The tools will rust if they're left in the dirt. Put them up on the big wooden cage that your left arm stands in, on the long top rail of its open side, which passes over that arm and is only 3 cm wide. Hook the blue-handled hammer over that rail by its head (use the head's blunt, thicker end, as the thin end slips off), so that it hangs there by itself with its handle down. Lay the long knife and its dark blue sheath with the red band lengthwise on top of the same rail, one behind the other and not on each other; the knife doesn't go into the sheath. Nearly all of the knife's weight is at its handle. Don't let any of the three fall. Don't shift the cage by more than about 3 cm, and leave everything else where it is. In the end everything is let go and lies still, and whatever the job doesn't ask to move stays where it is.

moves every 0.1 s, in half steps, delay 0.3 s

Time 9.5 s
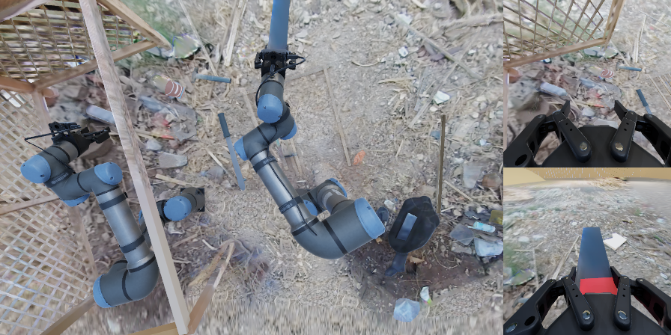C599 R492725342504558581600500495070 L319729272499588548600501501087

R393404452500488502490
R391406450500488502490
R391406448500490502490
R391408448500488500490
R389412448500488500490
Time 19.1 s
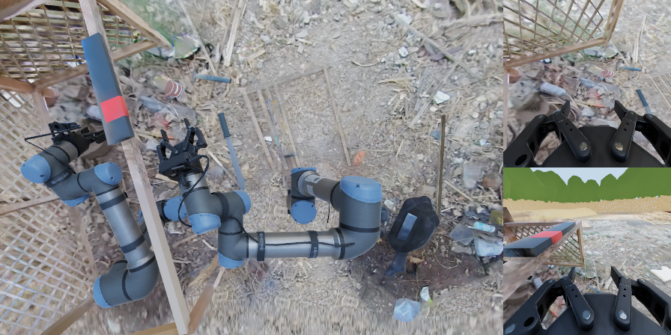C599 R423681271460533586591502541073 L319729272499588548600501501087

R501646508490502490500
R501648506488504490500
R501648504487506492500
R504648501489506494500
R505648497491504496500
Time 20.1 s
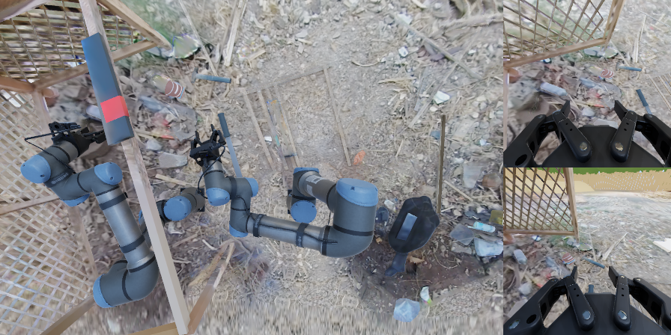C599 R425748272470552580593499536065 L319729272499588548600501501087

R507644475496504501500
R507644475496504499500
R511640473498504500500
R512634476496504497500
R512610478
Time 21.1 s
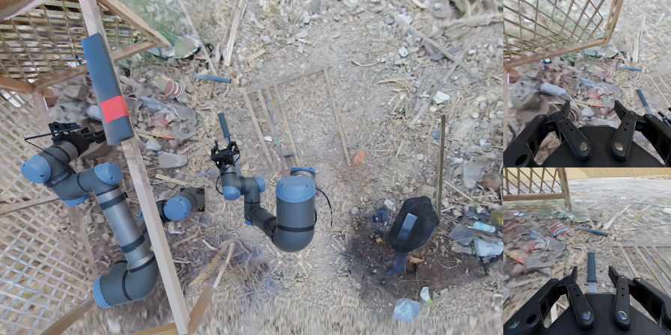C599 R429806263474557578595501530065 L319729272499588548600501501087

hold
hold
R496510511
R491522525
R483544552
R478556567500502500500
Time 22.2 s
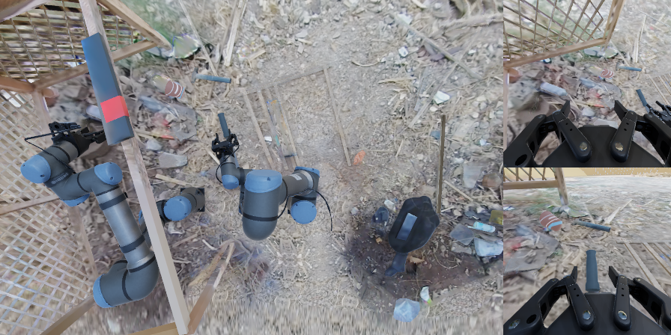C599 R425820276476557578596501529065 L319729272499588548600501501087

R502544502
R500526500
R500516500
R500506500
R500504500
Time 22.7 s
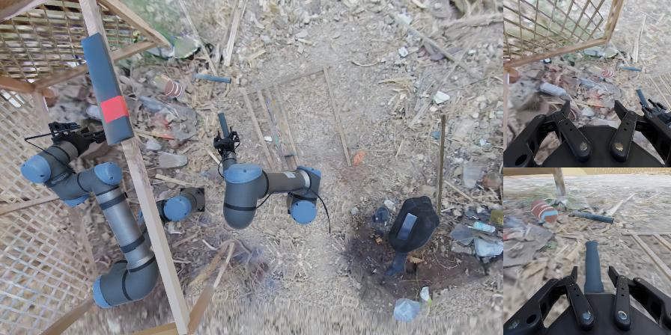C599 R425832278476557578596500529065 L319729272499588548600501501087

hold
hold
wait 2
R500500500500502500460
R500500500500502500460
R500500500500502500460
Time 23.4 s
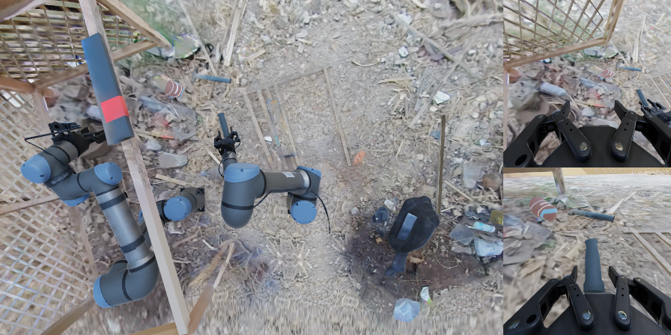C599 R425833278476557578596500529065 L319729272499588548600501501087

R498498500500500500460
R498498500500500500465
R500498500500500500465
R500500500500500500465
hold
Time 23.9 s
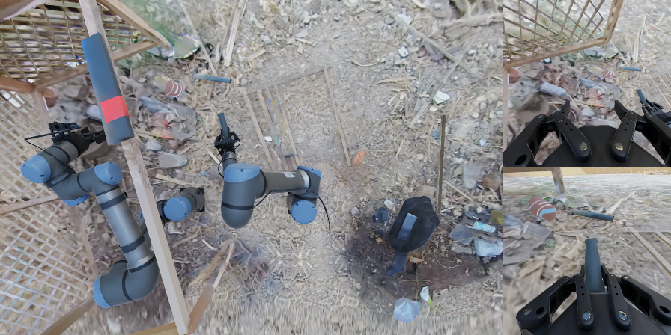C599 R425833278477557579596500528035 L319729272499588548600501501087

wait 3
R500482500
R500462500
R498424500
R494402499
R491374492
R488364486
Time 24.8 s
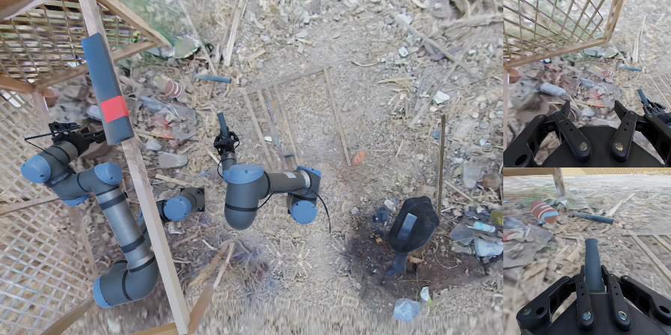C599 R424827278477557579596500528035 L319729272499588548600501501087

R490354478
R491356472
R496358467500502502490
R500358464
R505360460
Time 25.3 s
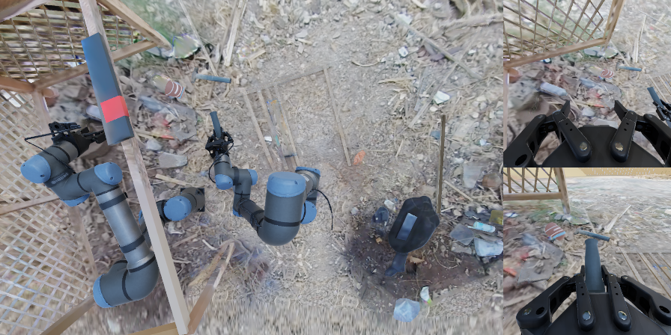C599 R422796274477557579596500528035 L319729272499588548600501501087

R507360459
R510362457
R514360458
R514362456502502500490
R514362456
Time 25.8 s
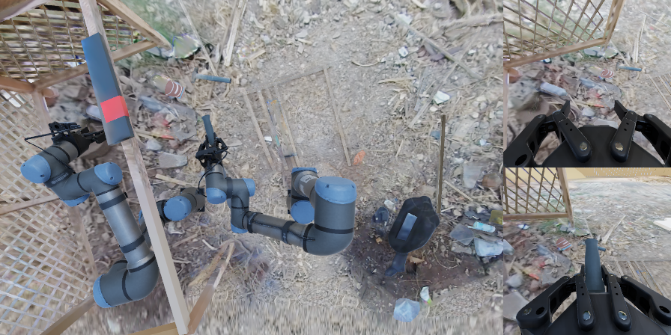C599 R423764265477557579596501528035 L319729272499588548600501501087

R514362456
R516362456500498500490
R516364454
R517364452
R519364451500498502490
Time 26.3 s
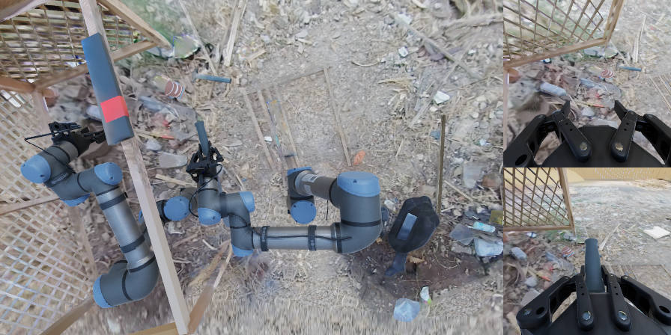C599 R427733255478557579596500527035 L319729272499588548600501501087

R519364451
R519366451500496502490
R517366450
R515368450499498504490
R511366447
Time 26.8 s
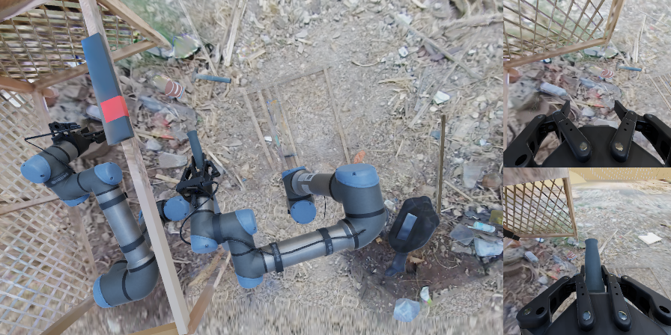C599 R431701243476557578596501529035 L319729272499588548600501501087

R502370443
R493374438
R475394435
R461410432498502498490
R454444439
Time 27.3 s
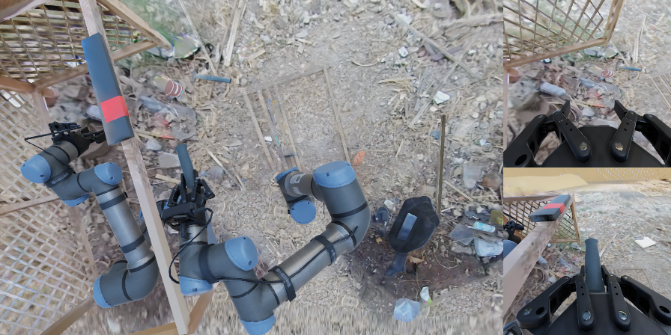C599 R433671231474557578595503530035 L319729272499588548600501501087

R455462445499504496490
R466484463
R474490473501502496490
R488500488
R495500493
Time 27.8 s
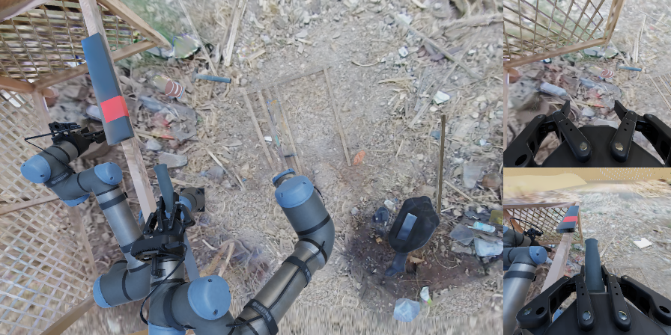C599 R424657218477558578596502528035 L319729272499588548600501501087

hold
hold
R486502498
R475502493
R450504487
R436504484
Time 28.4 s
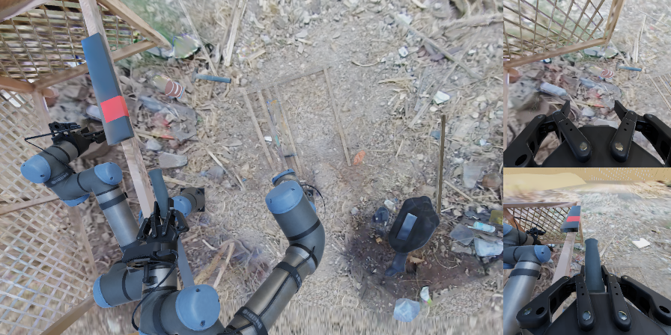C599 R422657216477558578596500528035 L319729272499588548600501501087

R430504483
R434504484
R444504486
R450506487
R467512492
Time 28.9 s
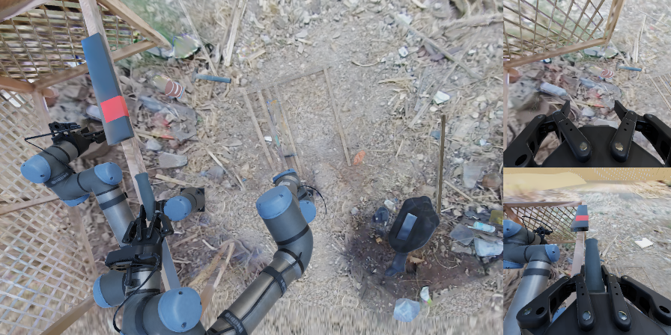C599 R409658213477558578596500528035 L319729272499588548600501501087

R478518496
R492516501
R498508502
hold
hold
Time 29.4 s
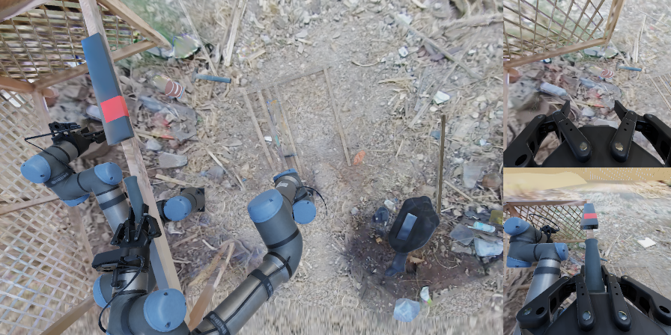C599 R402661211477558578596500528035 L319729272499588548600501501087

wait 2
R500502500
R500504500
R500504500
R500504500
R500504500
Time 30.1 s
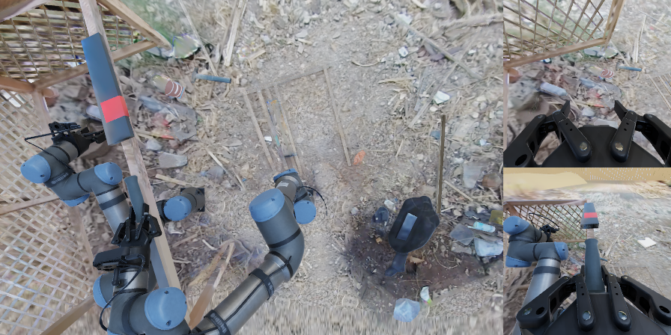C599 R402661211477558578596500528035 L319729272499588548600501501087

hold
R500504500
R500504500
hold
R500502500
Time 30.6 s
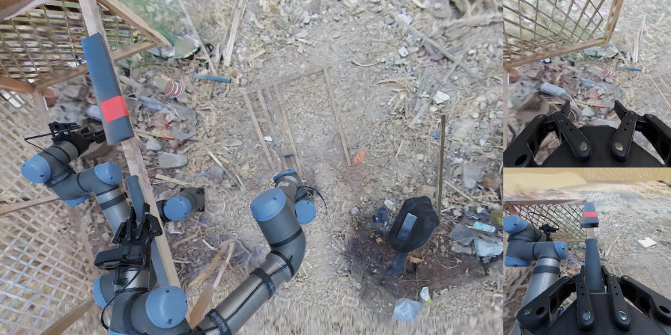C599 R402662211477558578596500528035 L319729272499588548600501501087

R500504500
R500504500
R500504500
R500504500
hold
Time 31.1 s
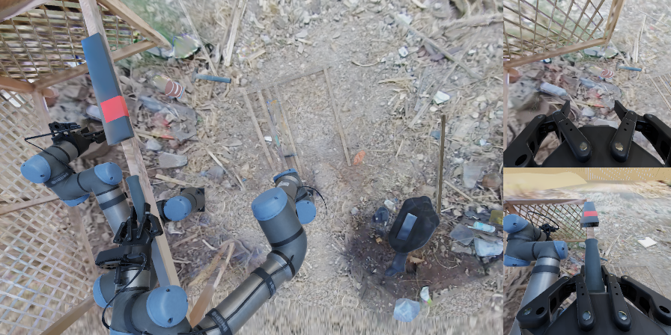C599 R402663211477558578596500528035 L319729272499588548600501501087

R500504500
R500504500
R500504500
R500500500
hold
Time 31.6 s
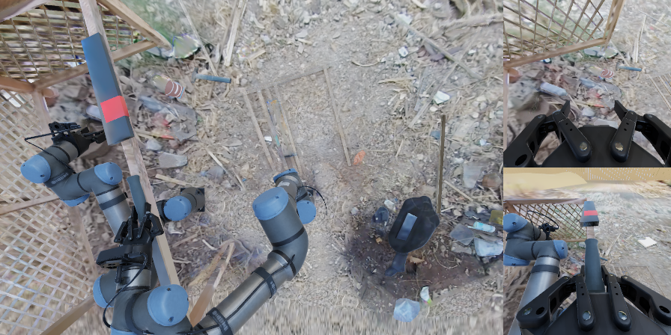C599 R402664211477558578596501528035 L319729272499588548600501501087

hold
hold
hold
R500500500500500500523
R500500500500500500523
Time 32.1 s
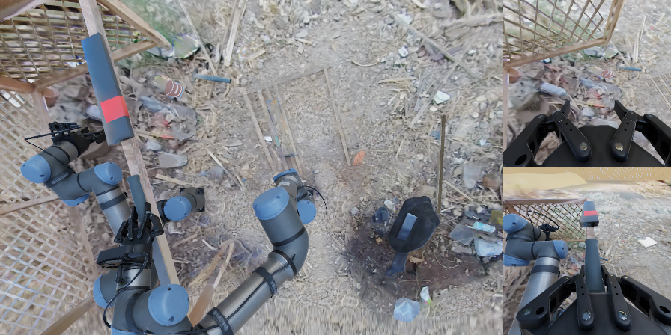C599 R402663211477558578596501528035 L319729272499588548600501501087

R500500500500500500523
R500500500500500500516
hold
hold
hold
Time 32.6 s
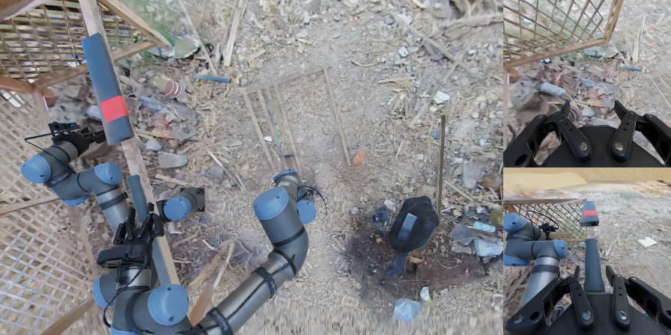C599 R402664211477558578596500528058 L319729272499588548600501501087

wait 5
R500488500
R500474500
R504454501
R508444501
R531422520508488510500
R551406535515476517500
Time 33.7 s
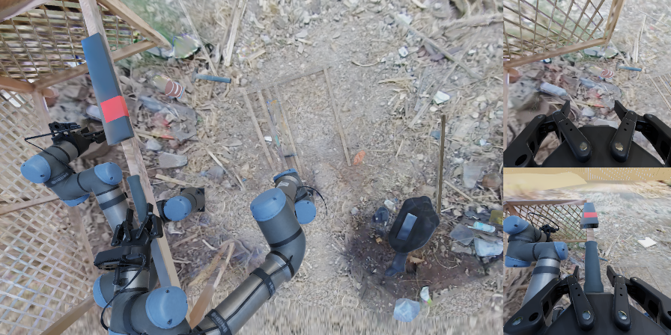C599 R402659211477558578596500528058 L319729272499588548600501501087

R552406552520468522500
R533418555520470522500
R524450559519478518500
R529466566520484514500
R536500571515492507500
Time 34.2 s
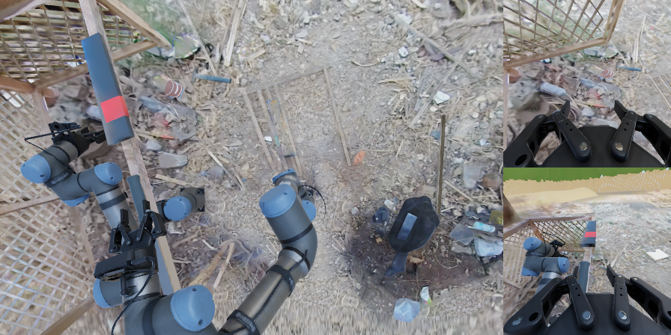C599 R410641219458546579590507544058 L319729272499588548600501501087

R541520576514494502500
R544554583507498497500
R541574587503500492500
R533604587496500487504
R526616584493498482500
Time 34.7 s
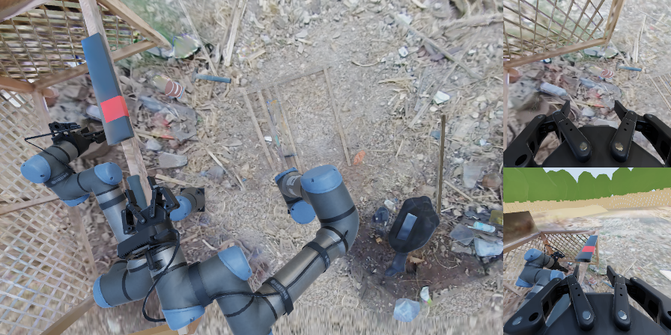C599 R418641235449534579585507552058 L319729272499588548600501501087

R512630579489494480507
R505630576487490481500
R497632575483488483500
R495632574483486483500
R489632575483482483500
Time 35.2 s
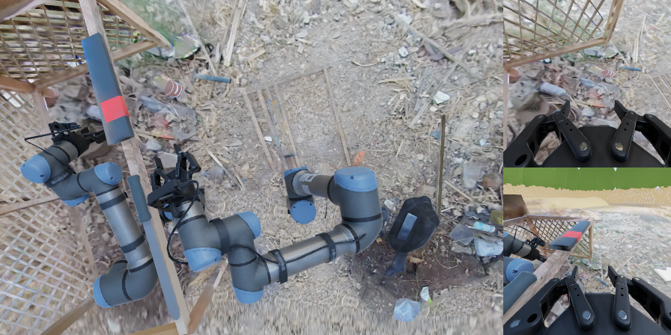C599 R423668255452545576584499554065 L319729272499588548600501501087

R486630577482480485500
R487626583484478489500
R489626585483476491500
R492624588485474491500
R494622588485474493500
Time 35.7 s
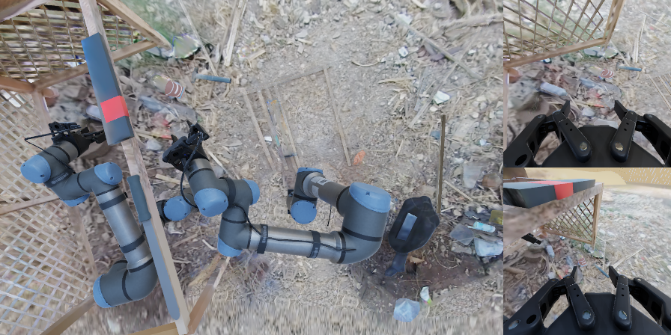C599 R420698272449560561576497565065 L319729272499588548600501501087

R498622591489474494500
R502622592491476494500
R504622590493476495500
R505622588495476495500
R505626586495478493500
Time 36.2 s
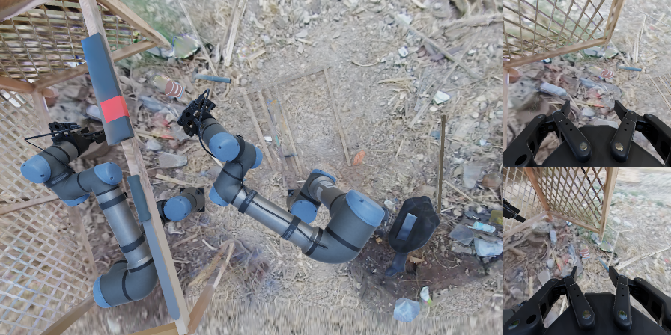C599 R419726293442569543560501580065 L319729272499588548600501501087

R503628584497478491500
R502628582497480493500
R500626579499480494500
R498628577499480494500
R496630577499480494500
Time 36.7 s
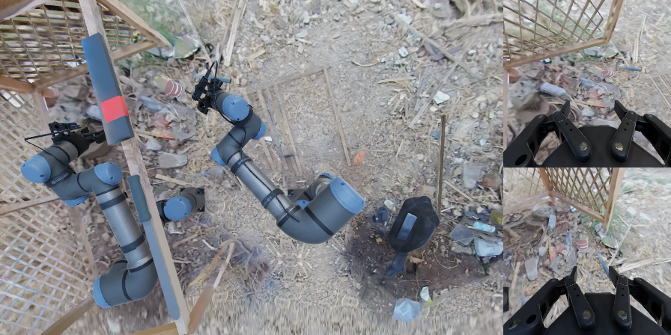C599 R420755313439573530545501589065 L319729272499588548600501501087

R495632574499480496500
R495632574498480498500
R496626570500480500500
R498622569500482502500
R500602557502486502500
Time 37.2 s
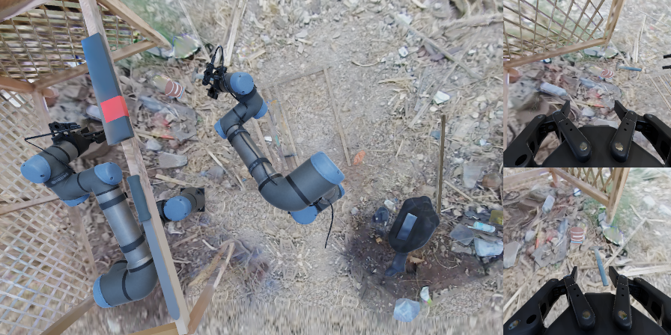C599 R420785330438576520531500595065 L319729272499588548600501501087

R501584551501488504500
R500554533501492504500
R500538524499494504500
R498516510
R499506506
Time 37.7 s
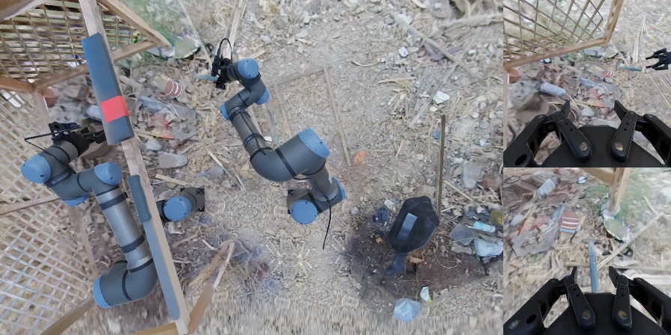C599 R420807343435575513520500598065 L319729272499588548600501501087

hold
hold
R486510501
R473520503
R446542509500498500500
R429556512
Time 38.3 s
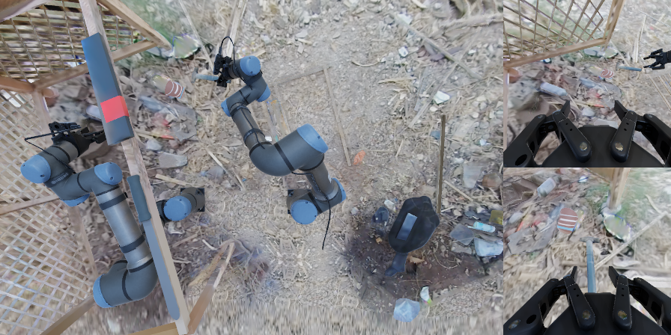C599 R419809344434574512519501598065 L319729272499588548600501501087

R427570511502496500500
R439572509
R466570506
R481566503
R496554499
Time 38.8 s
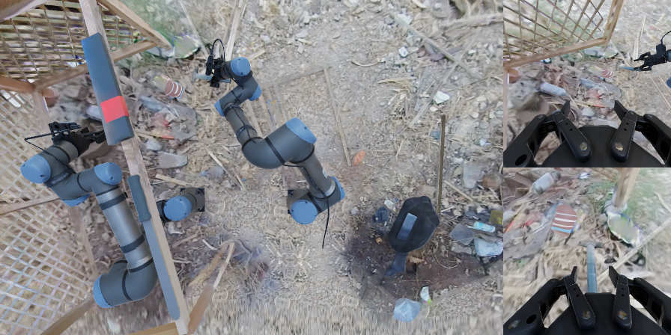C599 R406821347434574511517500599065 L319729272499588548600501501087

R498544500
R500526500
R500518500
R500508500
R500504500
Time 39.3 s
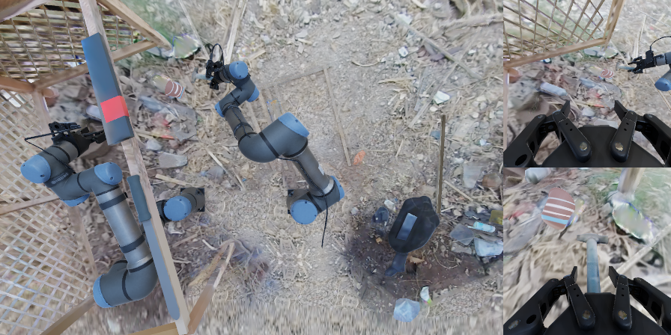C599 R404833347434574511517500599065 L319729272499588548600501501087

hold
hold
R500502500500500500460
R500502500500500500460
R500502500500500500460
